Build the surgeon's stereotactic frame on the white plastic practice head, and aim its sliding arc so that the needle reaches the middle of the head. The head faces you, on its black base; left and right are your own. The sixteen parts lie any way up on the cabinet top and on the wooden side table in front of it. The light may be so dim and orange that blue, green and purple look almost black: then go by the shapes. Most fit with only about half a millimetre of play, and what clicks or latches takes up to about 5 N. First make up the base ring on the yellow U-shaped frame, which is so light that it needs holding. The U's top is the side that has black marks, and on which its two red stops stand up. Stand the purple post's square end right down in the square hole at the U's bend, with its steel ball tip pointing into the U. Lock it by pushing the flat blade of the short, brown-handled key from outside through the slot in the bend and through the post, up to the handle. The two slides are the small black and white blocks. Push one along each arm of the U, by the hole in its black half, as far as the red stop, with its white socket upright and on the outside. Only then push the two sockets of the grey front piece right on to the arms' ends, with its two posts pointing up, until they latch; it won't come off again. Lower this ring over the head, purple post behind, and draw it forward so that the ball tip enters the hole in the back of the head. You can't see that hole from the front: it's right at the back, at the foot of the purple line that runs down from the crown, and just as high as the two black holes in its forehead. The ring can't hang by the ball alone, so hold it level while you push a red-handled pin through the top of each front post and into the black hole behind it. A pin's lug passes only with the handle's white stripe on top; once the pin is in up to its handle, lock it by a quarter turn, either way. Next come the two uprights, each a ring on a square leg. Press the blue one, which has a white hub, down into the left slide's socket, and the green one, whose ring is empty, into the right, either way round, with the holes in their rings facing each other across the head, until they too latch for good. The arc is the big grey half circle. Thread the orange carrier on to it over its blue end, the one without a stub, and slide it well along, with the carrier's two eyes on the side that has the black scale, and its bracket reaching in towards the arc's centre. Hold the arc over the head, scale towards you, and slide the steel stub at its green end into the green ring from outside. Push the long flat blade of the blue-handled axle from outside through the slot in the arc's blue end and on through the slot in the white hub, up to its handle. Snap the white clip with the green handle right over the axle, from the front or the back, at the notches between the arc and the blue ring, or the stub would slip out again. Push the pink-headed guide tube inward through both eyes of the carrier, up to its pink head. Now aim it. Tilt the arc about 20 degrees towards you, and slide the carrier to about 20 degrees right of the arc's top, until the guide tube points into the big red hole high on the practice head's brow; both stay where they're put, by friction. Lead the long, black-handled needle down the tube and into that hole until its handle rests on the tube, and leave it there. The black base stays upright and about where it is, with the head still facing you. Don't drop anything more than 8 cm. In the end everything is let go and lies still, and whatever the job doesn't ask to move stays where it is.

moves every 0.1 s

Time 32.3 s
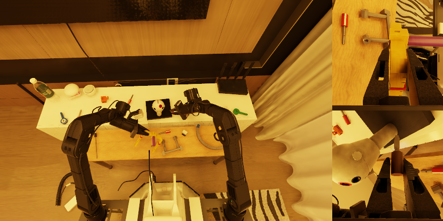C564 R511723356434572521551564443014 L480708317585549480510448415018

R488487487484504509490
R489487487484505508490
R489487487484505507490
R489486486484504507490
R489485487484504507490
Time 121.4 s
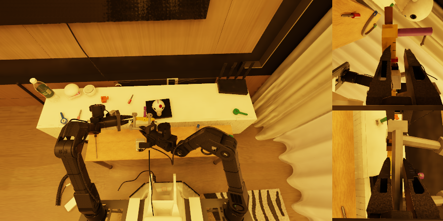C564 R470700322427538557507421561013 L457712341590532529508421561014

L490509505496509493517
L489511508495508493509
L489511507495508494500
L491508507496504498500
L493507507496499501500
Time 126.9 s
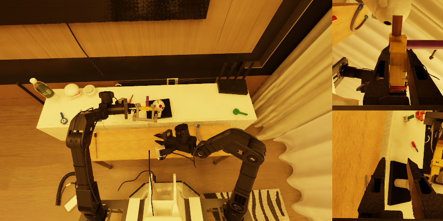C564 R489702310422550538487428568025 L468705354596522517510416553018

R514526503492493493500 L510471518510499500490
R514526506490493494500 L510471520512498499490
R514528506488493494500 L511471522514497499490
R513527506491495494500 L510477518512498500490
R514529507488495495500 L511482519513498499490
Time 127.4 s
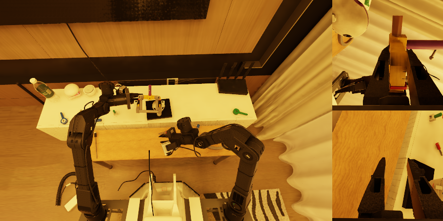C564 R496713311422560516472442576025 L473690364595517525508406533018

R517532508484493496500 L512485522515497499490
R521535514482494496500 L515493524516496498490
R522535517481496497500 L515500523516495497490
R523533519481498499500 L514517519515495497490
R523532520481500501500 L514530515515496497490
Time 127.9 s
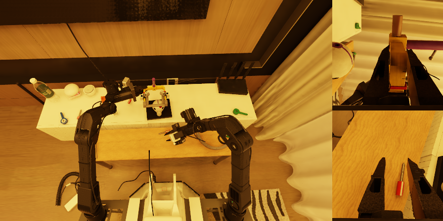C564 R503722317421561492463463585025 L479687374594506535503400507018

R516524513488501499500 L509528508507498498490
R517523514488502500500 L506531502502499499490
R520521516484501504500 L502528501502498499490
R525525525482504506500 L501517501
R525529525482506505500 L501511500
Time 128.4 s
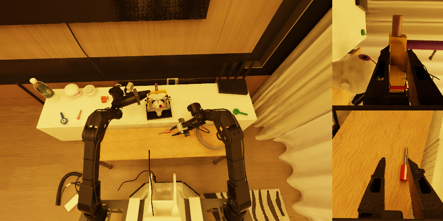C564 R512729327415549480468483593025 L481701376593501537501400499018

R517525515488505502500 L500504500
R512522511491505502500
R509518510490505504500
R509517511491504504500
R509518509492504502500
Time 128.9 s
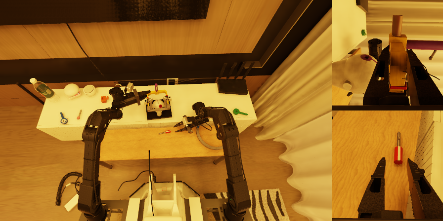C564 R516736334410540480476493597025 L481701376593501538501400499018

R502517504494503502500
R497514500495502501500
R495512498496501501500
R494510498497501501500
R494510498497501501500
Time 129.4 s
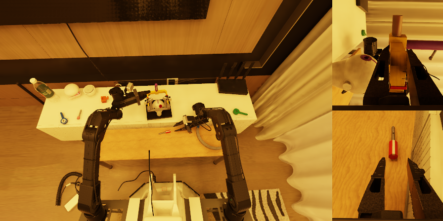C564 R516739336409537482480497598025 L481701376592501538501400499018

R493509497
R494509496497500500500
R497507496497500500500
R499506496
R499505495
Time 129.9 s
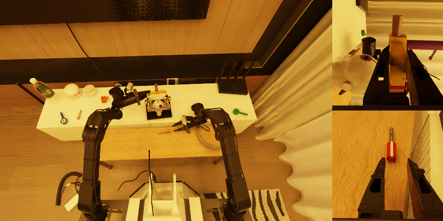C564 R514740336408536482480497598025 L481701376592501538501400499018

R499505496
R499504496
R499503497
R500502498
R500502499
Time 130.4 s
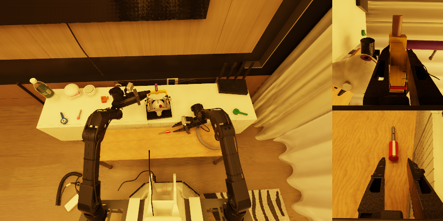C564 R514741336408535482480498598025 L481701376592501538501400499018

hold
hold
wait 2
R493504498
R487508496
R488508495
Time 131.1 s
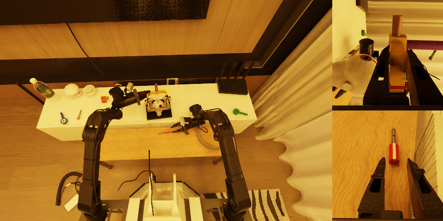C564 R511743335408535482480499598025 L481701376592501538501400499018

R489507495
R490507497
R490505497
R491505497
R492504498
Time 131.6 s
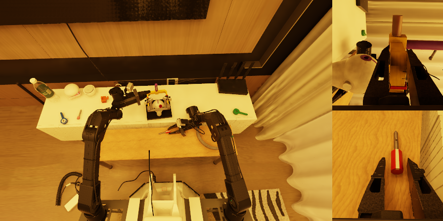C564 R507745333408535481480499598025 L481701376592501538501400499018

R492504498
R494503498
R495503498
R494503499
R496502499499500500475
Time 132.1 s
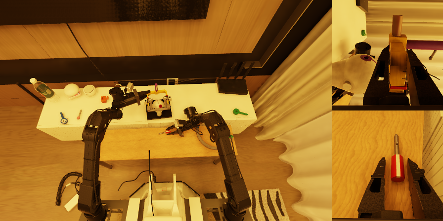C564 R504746333408535481480499598020 L481701376592501538501400499018

R498501499499500500475
R500501500500500500485
R500501501500500500485
R500501501500500500485
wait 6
R500494500
R500487500
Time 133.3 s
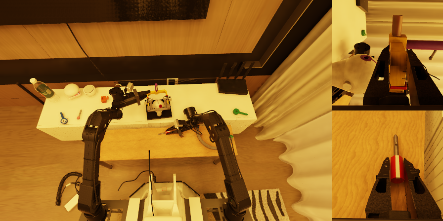C564 R504746332408534481480501598015 L481701376592501538501400499018

R501470501501502498490
R500455503502503497490
R502446507504507495490
R505446510504512491490
R509451508504515491490
